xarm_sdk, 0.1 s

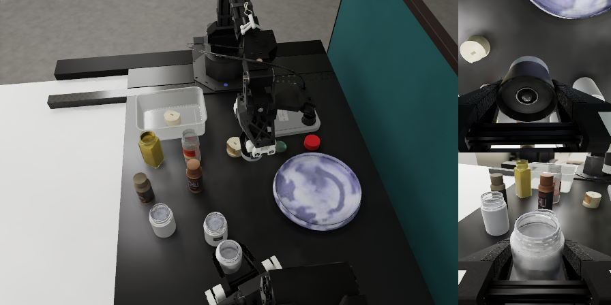R -69 -193 94, -34 94 -9, 94 34 2, 48. L 15 28 154, -1 0 -100, 11 -99 0, 53. Camera -98 -466 815, 7 59 -81, 99 -12 0
right.set_servo_cartesian([-69.2, -193.4, 93.7, 168.2, -85.0, 121.7])
right.set_gripper_position(693)
left.set_servo_cartesian([14.8, 27.5, 153.6, -179.9, 0.6, 6.1])
left.set_gripper_position(757)

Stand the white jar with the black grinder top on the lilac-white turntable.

right.set_servo_cartesian([-32.2, -188.3, 86.7, 177.8, -83.3, 105.8])
right.set_gripper_position(71)
left.set_servo_cartesian([15.5, 17.7, 153.1, -179.8, 0.6, 6.1])
left.set_gripper_position(177)
